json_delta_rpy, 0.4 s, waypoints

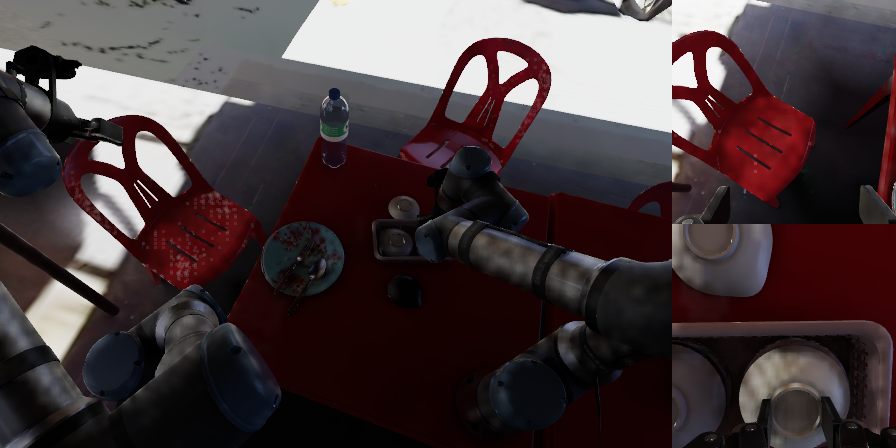R 411 -281 64, 0 1 -100, 8 -100 -1, 38. L 368 450 423, 48 1 -88, 2 -100 0, 87. Camera -124 -36 974, 52 3 -85, 6 -100 1

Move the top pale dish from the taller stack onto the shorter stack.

{"right": {"position": {"x": -0.8, "y": -0.7, "z": -6.6}, "rotation": {"roll": -0.4, "pitch": 0.2, "yaw": -0.1}, "grip": 0.62}}
